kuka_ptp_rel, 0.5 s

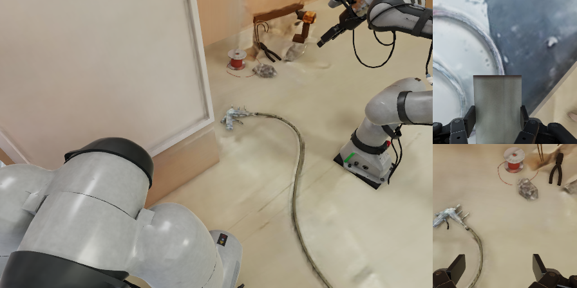R joints -6 -64 -5 -159 0 123 -9, 345 -498 399, 48 0 -88, -2 -100 -1, 90. L joints 26 10 13 -134 -1 143 5, 403 766 106, -1 2 -100, 55 -83 -2, 61. Camera -89 489 945, 47 -42 -78, -67 -74 0

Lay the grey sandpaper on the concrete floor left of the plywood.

L: PTP_REL {A1 0.21, A2 9.59, A3 -2.10, A4 11.13, A5 -1.44, A6 -1.59, A7 -1.24}
L: GRIP(35.5)
